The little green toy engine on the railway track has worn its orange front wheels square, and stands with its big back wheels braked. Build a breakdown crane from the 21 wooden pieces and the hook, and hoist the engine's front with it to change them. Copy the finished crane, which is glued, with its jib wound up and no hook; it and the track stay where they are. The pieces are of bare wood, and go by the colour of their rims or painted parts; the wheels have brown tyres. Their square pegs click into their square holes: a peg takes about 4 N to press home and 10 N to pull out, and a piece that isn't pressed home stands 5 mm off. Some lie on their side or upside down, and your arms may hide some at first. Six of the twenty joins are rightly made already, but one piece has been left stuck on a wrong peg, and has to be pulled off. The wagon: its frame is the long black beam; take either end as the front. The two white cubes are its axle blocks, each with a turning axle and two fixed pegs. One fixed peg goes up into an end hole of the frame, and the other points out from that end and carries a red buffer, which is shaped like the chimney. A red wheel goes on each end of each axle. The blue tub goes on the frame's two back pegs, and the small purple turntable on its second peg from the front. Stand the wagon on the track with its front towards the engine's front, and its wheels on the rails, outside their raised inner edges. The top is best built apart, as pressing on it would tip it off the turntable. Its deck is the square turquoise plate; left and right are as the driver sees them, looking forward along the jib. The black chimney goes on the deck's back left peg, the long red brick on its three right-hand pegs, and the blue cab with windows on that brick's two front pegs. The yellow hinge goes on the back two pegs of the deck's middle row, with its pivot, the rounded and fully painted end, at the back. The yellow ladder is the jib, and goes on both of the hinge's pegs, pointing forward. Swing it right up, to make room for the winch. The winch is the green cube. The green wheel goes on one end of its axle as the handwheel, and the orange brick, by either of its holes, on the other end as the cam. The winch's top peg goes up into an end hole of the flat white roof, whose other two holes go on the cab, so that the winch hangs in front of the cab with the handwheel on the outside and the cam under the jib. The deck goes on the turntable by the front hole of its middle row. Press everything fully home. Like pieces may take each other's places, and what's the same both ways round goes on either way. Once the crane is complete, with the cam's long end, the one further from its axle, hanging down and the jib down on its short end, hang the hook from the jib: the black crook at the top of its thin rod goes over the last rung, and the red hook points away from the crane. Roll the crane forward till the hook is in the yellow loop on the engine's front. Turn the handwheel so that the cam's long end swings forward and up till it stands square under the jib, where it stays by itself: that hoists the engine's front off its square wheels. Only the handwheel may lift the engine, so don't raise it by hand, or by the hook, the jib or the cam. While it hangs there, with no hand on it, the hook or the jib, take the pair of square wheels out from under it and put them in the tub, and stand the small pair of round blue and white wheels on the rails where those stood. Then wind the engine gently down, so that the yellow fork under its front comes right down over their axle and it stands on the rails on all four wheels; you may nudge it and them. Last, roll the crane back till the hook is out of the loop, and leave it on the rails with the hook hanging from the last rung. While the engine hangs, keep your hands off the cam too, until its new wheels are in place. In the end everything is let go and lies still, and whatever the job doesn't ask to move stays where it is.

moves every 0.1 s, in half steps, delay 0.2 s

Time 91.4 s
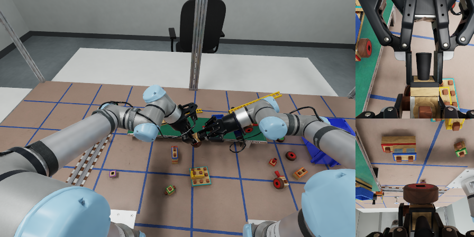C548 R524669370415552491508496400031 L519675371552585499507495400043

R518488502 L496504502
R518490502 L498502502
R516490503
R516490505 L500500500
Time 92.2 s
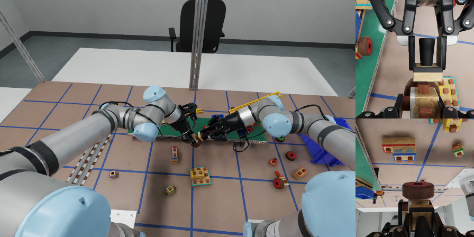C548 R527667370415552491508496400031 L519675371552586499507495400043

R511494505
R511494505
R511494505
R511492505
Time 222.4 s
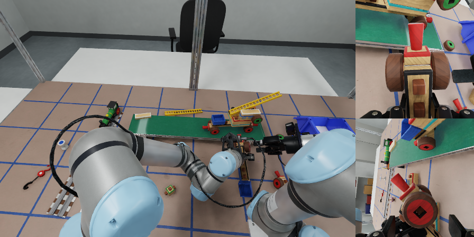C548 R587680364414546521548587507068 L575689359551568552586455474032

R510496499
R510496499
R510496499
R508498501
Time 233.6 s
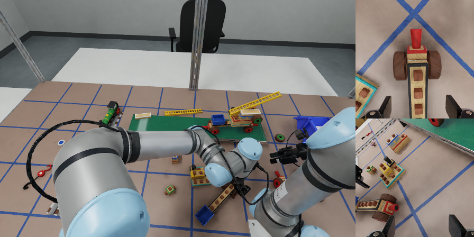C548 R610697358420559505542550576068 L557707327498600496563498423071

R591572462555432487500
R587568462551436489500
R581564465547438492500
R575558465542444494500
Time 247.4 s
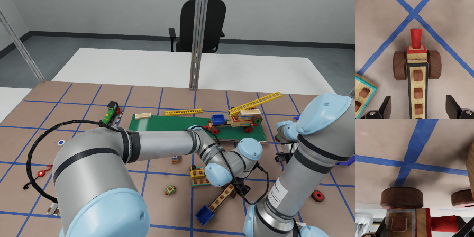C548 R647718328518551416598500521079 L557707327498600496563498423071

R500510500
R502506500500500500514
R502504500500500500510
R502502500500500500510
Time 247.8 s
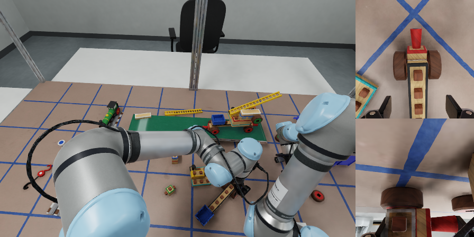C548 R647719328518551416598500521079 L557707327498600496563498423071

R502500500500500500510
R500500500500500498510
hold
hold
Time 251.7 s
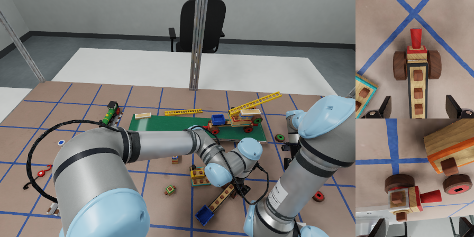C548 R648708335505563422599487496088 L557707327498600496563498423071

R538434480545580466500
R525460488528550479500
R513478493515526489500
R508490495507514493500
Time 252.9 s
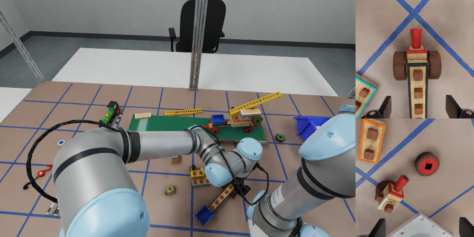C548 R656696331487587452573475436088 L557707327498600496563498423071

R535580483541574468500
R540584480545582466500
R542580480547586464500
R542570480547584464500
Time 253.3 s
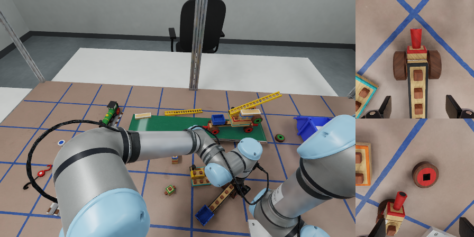C548 R659703329486593467553479418088 L557707327498600496563498423071

R541558482543576466500
R535546483537564470500
R525532488528548479500
R515520493519532486500
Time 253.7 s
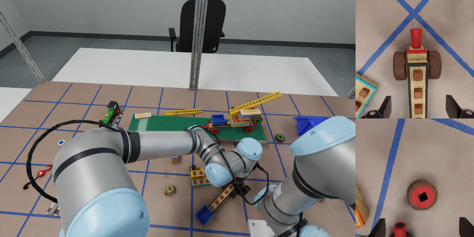C548 R664712327493599489519491402088 L557707327498600496563498423071

R510512495511518493500
R504506498506508495500
hold
hold
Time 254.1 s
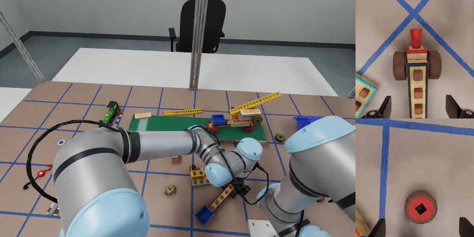C548 R667715326500600499502500400088 L557707327498600496563498423071

hold
hold
hold
hold
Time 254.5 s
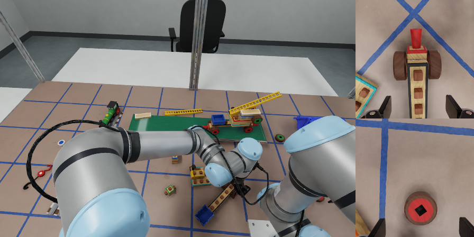C548 R667715326501600500501500400088 L557707327498600496563498423071

R500512500498502502484
R500524500500502502484
R500528500500504502484
R500536500
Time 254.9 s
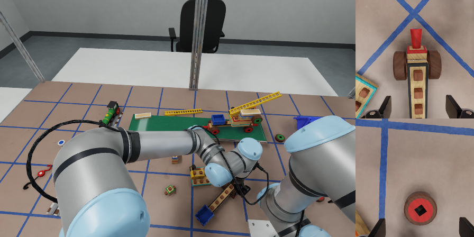C548 R667716326500600500501500400088 L557707327498600496563498423071

R498542500500502500489
R500538500
R500538500
R500538500
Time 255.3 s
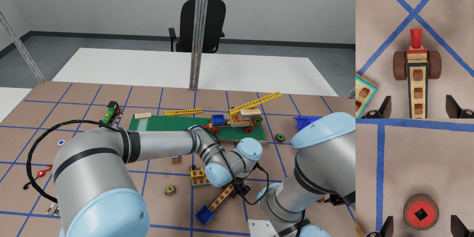C548 R667720326500600500500500400072 L557707327498600496563498423071

R500536500
R498528500
R498524500
R498522500
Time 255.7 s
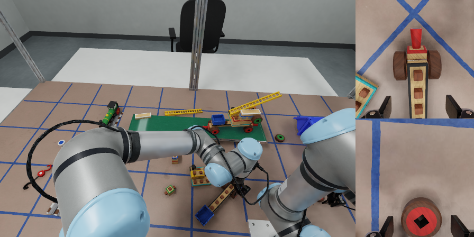C548 R667724326500600500500500400072 L557707327498600496563498423071

R498518500
R498514500
R500510500500500500460
R500506500500500500460
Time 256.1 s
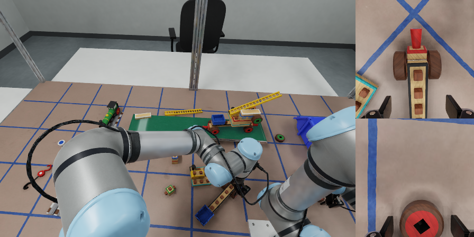C548 R667727326500600500500500400072 L557707327498600496563498423071

R500504500500500500460
hold
R498502500500500500460
R498500500500500500460
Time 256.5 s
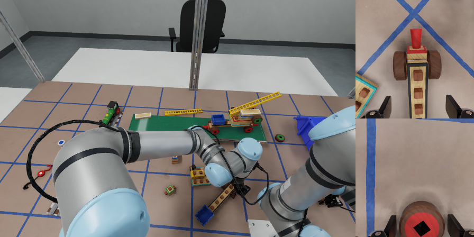C548 R667728326500600500500500400059 L557707327498600496563498423071

R498500500500500500460
R498500500500500500460
hold
hold
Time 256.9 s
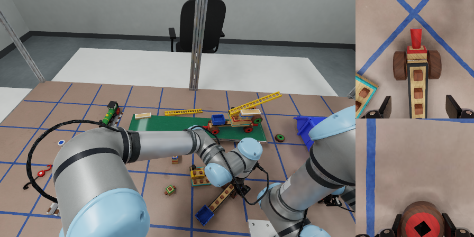C548 R667728326500600500500500400052 L557707327498600496563498423071

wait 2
R498496500
R498490500
R498478500
R500468502
R502470502
R502464502
R500460502
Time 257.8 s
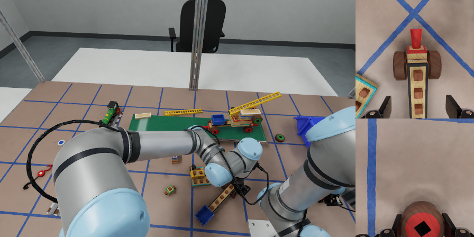C548 R667726325500600500500500400052 L557707327498600496563498423071

R500466502
R500474502
R500484502
R500490500
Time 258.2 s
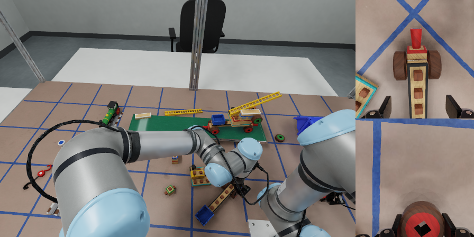C548 R667722325500600500500500400052 L557707327498600496563498423071

R500494500
hold
hold
hold
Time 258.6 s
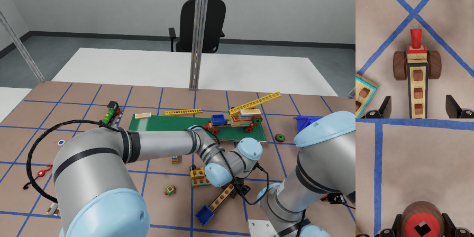C548 R667720325500600500500500400052 L557707327498600496563498423071

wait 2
R496490502500494500490
R486460505500478500490
R466418507500456500490
R444376507500434500490
R422350503500420500490
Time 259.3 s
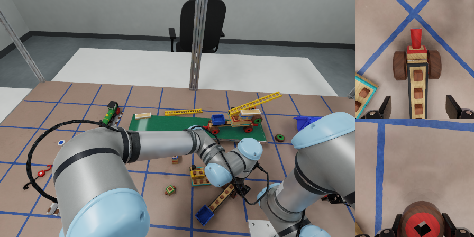C548 R667718326500600500503500400052 L557707327498600496563498423071

R409346498500418500490
R417372495500432500490
R437410494500452500490
R459446496500472500490
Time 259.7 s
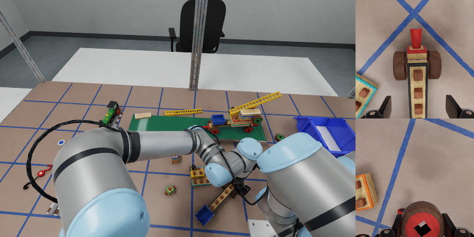C548 R659703326500600500532500405052 L557707327498600496563498423071

R478472498500484502490
R490488499500492502490
R494494501
hold
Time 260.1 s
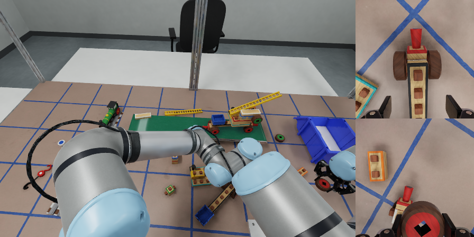C548 R653694326500600500546500411052 L557707327498600496563498423071

hold
hold
hold
R492510501500492500490
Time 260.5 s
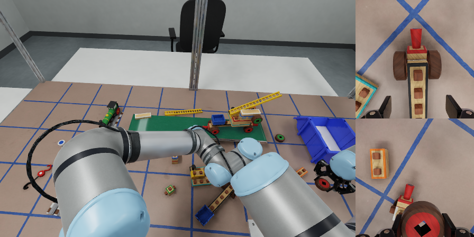C548 R652693326499600500548500412052 L557707327498600496563498423071

R472530503500472500490
R444556503500444500490
R420578503500420500490
R410588500500410500490
R417578497500420500490
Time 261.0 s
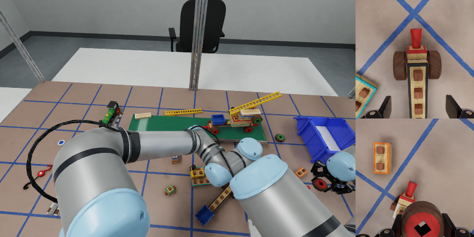C548 R650696326499600500557501418052 L557707327498600496563498423071

R442556497500442500490
R464536497500464500490
R480520498500482500490
R490510499500492500490
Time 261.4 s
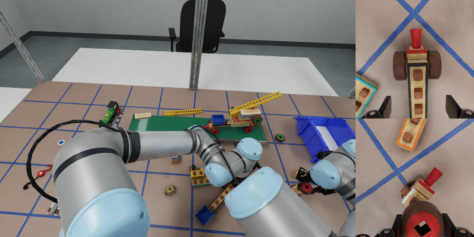C548 R640705326499600500580501440052 L557707327498600496563498423071

R496506498
R498504500
hold
hold
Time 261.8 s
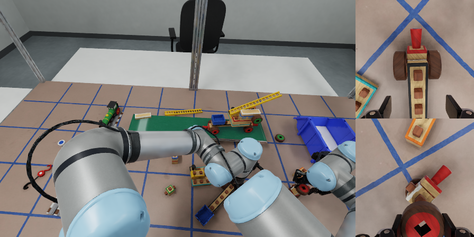C548 R638707326499600500583501445052 L557707327498600496563498423071

hold
hold
hold
R502502504
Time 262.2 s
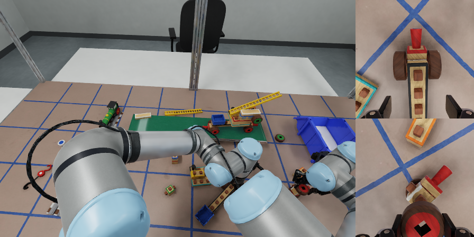C548 R638707326499600500584501445052 L557707327498600496563498423071

R505504508
R507506511
R509506515
R511506515
R511506515
R511506513500498498490
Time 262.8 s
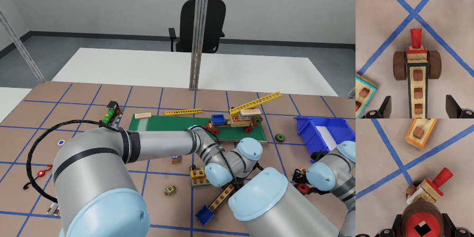C548 R639708327499600500583501445052 L557707327498600496563498423071

R509504513
R509504511
R507502509
R507504507
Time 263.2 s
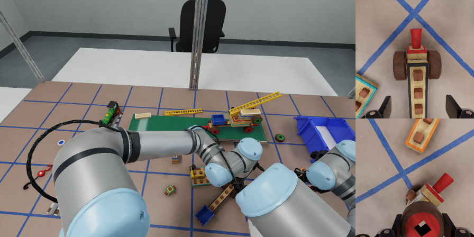C548 R640709329499600500584501445052 L557707327498600496563498423071

R505504506
R502506504
R502504502
R502506500
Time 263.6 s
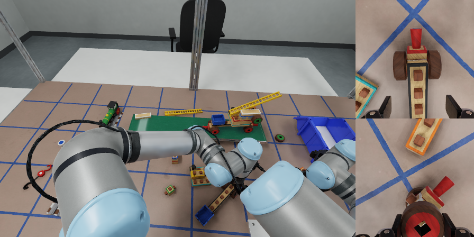C548 R640710330499600500584500445052 L557707327498600496563498423071

R500506500
R500506500
R500506500
R500504500
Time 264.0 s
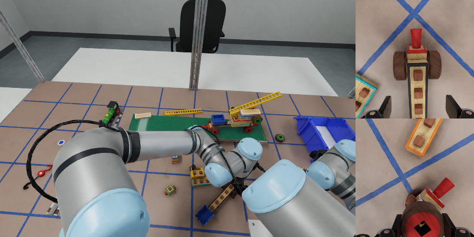C548 R640710330500600500584500445052 L557707327498600496563498423071

hold
R500502500
hold
R500502500
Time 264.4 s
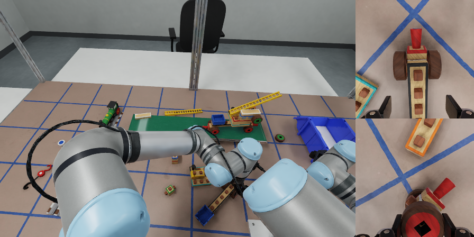C548 R641711330500600500584500445052 L557707327498600496563498423071

hold
R498502498
hold
R498504498
R498504498
R500504498
R498504498
R498504498
R498506498
R498506498
R500500500
hold
R500498500
R500496500
R500486502
R500490502
R500496502
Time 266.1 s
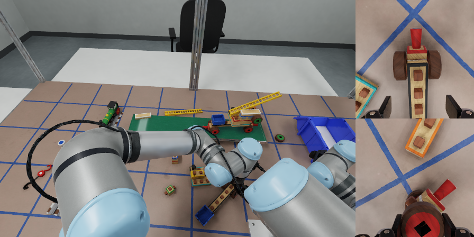C548 R641711330500600500584500446052 L557707327498600496563498423071

R502504500
R502506500
R502506500
hold
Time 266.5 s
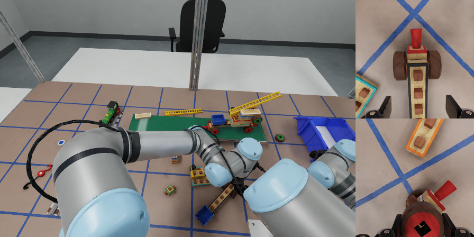C548 R641711330500600500584500446052 L557707327498600496563498423071

hold
hold
hold
hold
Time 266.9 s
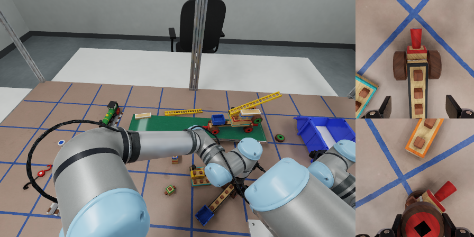C548 R641711330500600500584500446052 L557707327498600496563498423071

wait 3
R500496500
R500492500
R500480500
R500468500
R502458502
R502460502
R502468502
R502478502
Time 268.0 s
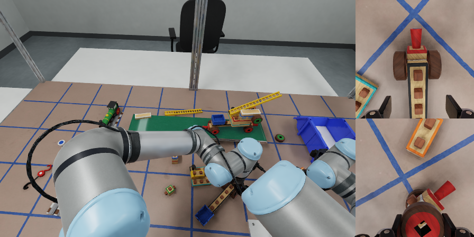C548 R641709330500600499584500446052 L557707327498600496563498423071

R502486500
R502492500
R502494500
hold
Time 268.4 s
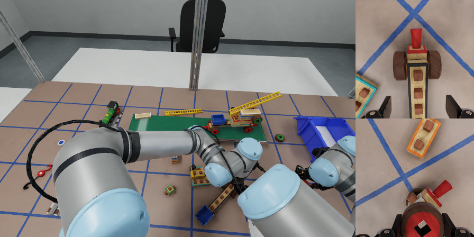C548 R641706330500600499584500446052 L557707327498600496563498423071

hold
hold
hold
hold
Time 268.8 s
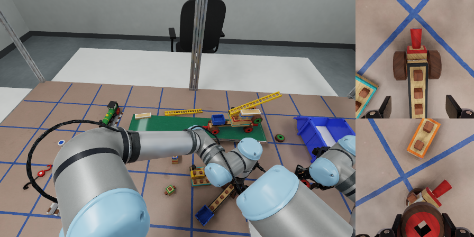C548 R641705330500600500584500446052 L557707327498600496563498423071

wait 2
R493504491504502496490
R482512476511508491490
R477518468515512487490
R479516472513510489490
R484514481509508491490
R491508489506504495490
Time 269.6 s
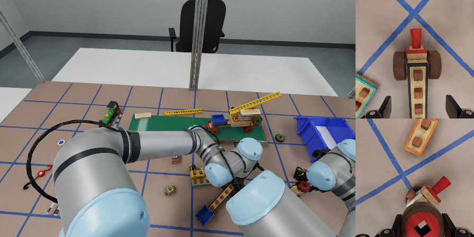C548 R640706328503600503583499444052 L557707327498600496563498423072

R495504494
R498502496
hold
hold
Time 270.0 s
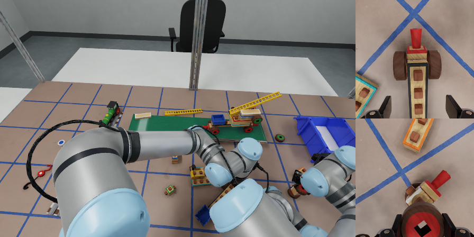C548 R638707326506600506581499441052 L557707327498600496563498423072

hold
hold
hold
hold
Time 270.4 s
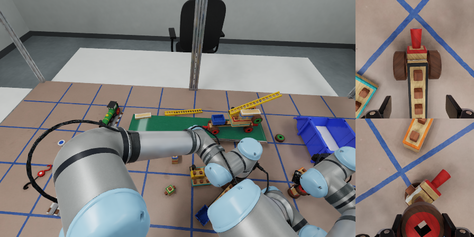C548 R638707326506600506581499441052 L557707327498600496563498423072

R505504508
R507508513
R512510517498498500490
R512510521
R512508521
R512508519
R512506517500496500490
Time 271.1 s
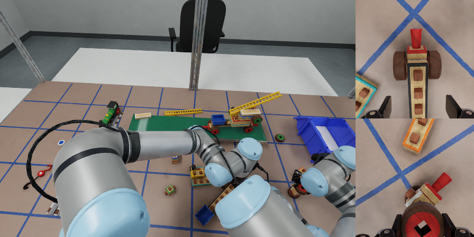C548 R639708328505600506581499441052 L557707327498600496563498423072

R509508513
R505510510
R503510506
R500510504
